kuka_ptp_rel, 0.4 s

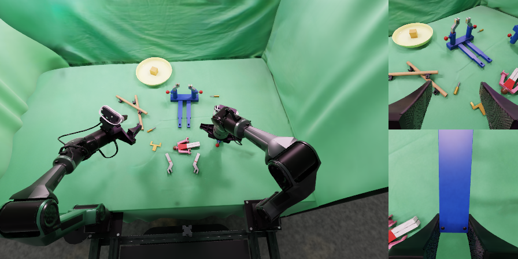R joints 31 94 -58 -11 52 61, 282 -162 81, 16 -8 -98, -38 -93 1, 34. L joints 2 76 -31 81 -36 -61, 318 182 153, 67 -55 -50, -63 -78 2, 69. Camera -89 -36 883, 45 -2 -89, -3 -100 1

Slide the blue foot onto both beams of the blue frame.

R: PTP_REL {A1 0.08, A2 -0.25, A3 0.09, A4 0.16, A5 -0.34, A6 -0.19}
R: GRIP(22.7)
L: GRIP(70.2)
